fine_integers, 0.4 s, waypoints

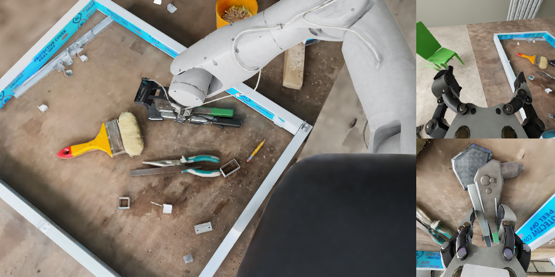R 456 -284 20, 18 -2 -98, 22 -98 6, 49. L 457 338 259, 92 -27 -27, -27 -96 4, 121. Camera 211 25 945, 15 -28 -95, -88 -48 0
45609,-28437,1959,30745,3425,2777,4905,45700,33835,25948,23445,-2893,17594,12060

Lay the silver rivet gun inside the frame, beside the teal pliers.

45415,-28451,1828,30743,3475,2803,6970,45700,33835,25948,23445,-2893,17594,12060
